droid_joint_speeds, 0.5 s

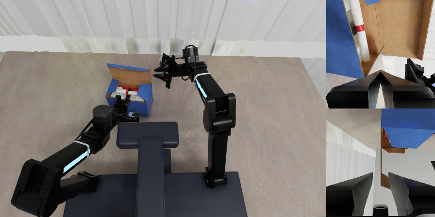R joints 9 122 100 -25 -60 -46, 486 -18 250, 21 90 -38, -98 20 -6, 28. L joints -21 72 25 28 7 93, 351 109 216, 85 -41 -33, 29 -16 95, 0. Camera -97 -32 945, 49 -2 -87, -2 -100 1

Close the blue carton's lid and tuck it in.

[0.13, 0.12, 0.04, 0.23, 0.07, 0.17, 0.71, 0.00, 0.00, 0.00, 0.00, 0.00, 0.00, 1.00]
